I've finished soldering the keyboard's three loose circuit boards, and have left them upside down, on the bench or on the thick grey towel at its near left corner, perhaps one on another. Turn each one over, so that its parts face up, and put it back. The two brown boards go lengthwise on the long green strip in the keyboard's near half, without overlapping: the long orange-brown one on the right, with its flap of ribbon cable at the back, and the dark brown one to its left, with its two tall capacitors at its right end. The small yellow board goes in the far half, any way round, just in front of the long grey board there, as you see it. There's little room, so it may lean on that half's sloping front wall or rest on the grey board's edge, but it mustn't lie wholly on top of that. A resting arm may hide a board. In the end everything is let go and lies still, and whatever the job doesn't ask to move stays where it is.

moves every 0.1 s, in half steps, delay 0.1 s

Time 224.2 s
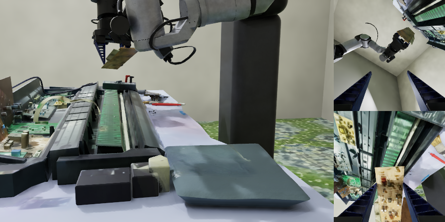C511 R453533581503596474593507536061e502453637 L477494513486500599419557488086e548477457

R487556555544538498490 L500500496497500534505e493492485
R494572540532528499490 L502502496495502534500
R497584530522520500490 L502500496495502536500
R501566516512512499490 L498500496496500526500
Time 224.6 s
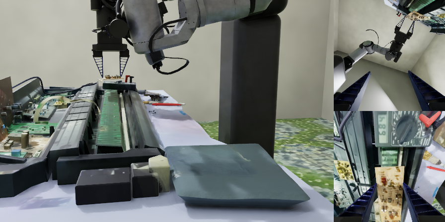C511 R450547590499600498599501515061e500455632 L477494512487500599406533488090e547476455

R501542506 L498498498499500516500
R498520502 L500498500499500508500e501494488
R502508502 Le503494488
hold
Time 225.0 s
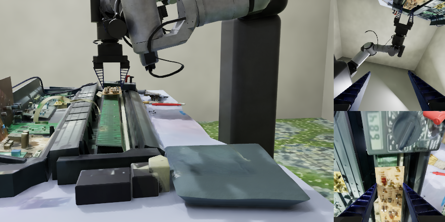C511 R450552590500600500599500513061e500458629 L477494512486500599404526487090e546476455

hold
hold
R498506504
R498510504
R498510502500498498490
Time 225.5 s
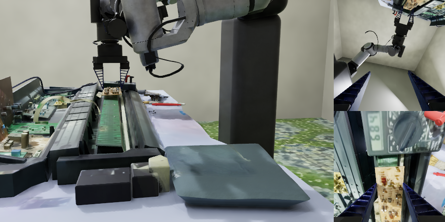C511 R450553591500600500599500513061e499458629 L477494512487500599404526487090e546476454

R498506502
R498506500
R500500500
R500500500
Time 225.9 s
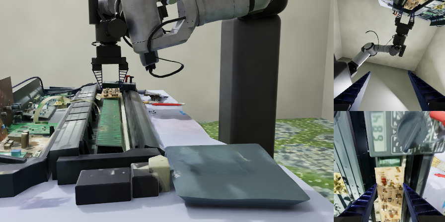C511 R449554591500600500599500514061e499458628 L477494512487500599404526487090e546476454

hold
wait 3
R502500500500500500514
R502500500500500500509
R502500500500500500506
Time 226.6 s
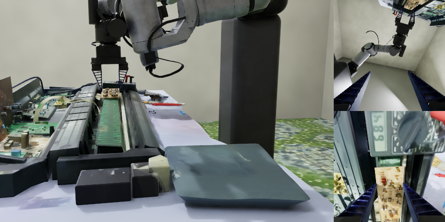C511 R449554591500600500599500514070e499458628 L477494512487500599404526487090e546476454

hold
hold
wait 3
R500478502
R500456502
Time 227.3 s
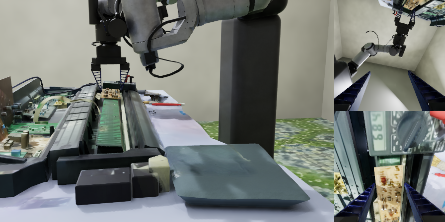C511 R450552591501600500599499514069e499457629 L477494512487500599404526487090e546476454

R504432504
R511416507498502502500
R539436534494514503505
R565462558490524503505
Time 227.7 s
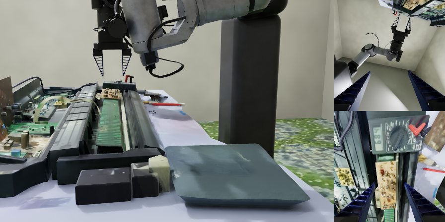C511 R453538594499600498600501509071e504452639 L477494512487500599404526487090e546476454

R586488576490528501508
R584496576488528501506e612466572
R589500578488528499508e615458563
R587500582488530501505
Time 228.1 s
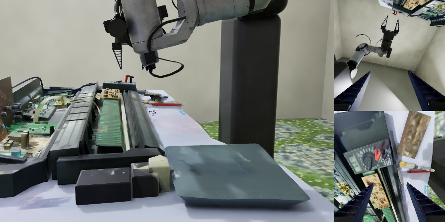C511 R471537611498600490599501488081e524444654 L477494512487500599404526487090e546476454

R585512584488530499507
R583524586488530497505
R557558577492526497500
R534590569496520498500
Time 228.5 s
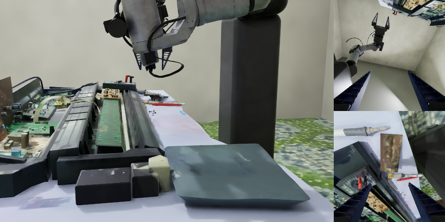C511 R487542627496598483595498469088e540437659 L477494512487500599404526487090e546476454

R514578541496514500500
R504556526498508500500
R495526512
R498508504
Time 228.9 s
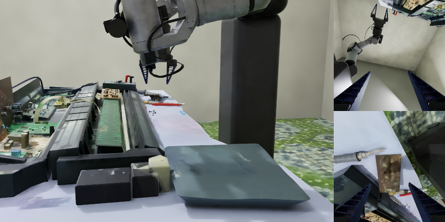C511 R489555633496598481593496463088e543443657 L477494512487500599404526487090e546476454

R494500499
R494500499
R496500500e506508497
Re506508497
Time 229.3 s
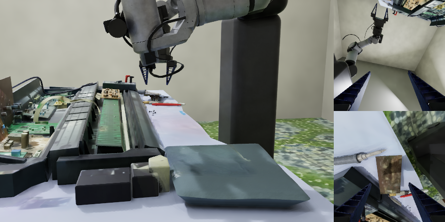C511 R489554633495598480593497463088e543443657 L477494512487500599404526487090e546476454

hold
hold
hold
R500518498500500502500
R501536494499500506500
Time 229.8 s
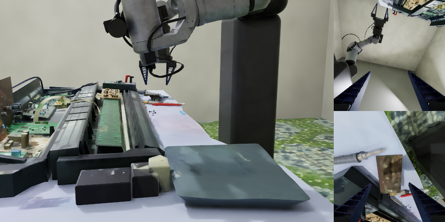C511 R489556633495598481593498463088e544446655 L477494512487500599404526487090e546476454

R499546488
R499548488
R497536492
R497522494 Le501492484
